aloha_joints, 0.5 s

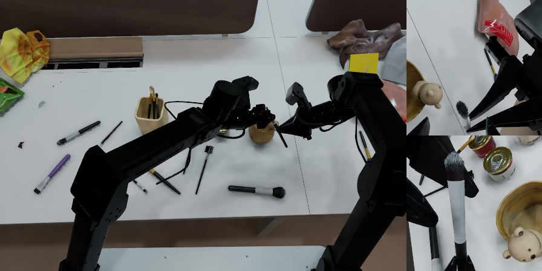R joints -7 114 94 -79 -52 -66, 368 -210 135, -3 81 -59, 80 -34 -50, 7. L joints -44 124 98 -5 23 -43, 390 -166 161, 28 -84 -47, -37 -55 75, 41. Camera -10 7 849, 45 0 -89, -1 -100 0
[-0.765, 2.159, 1.707, -0.093, 0.399, -0.746, 0.47, -0.125, 1.996, 1.649, -1.374, -0.902, -1.147, 0.08]

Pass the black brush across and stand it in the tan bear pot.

[-0.778, 2.206, 1.758, -0.085, 0.394, -0.754, 0.36, -0.125, 1.996, 1.649, -1.376, -0.908, -1.149, 0.00]
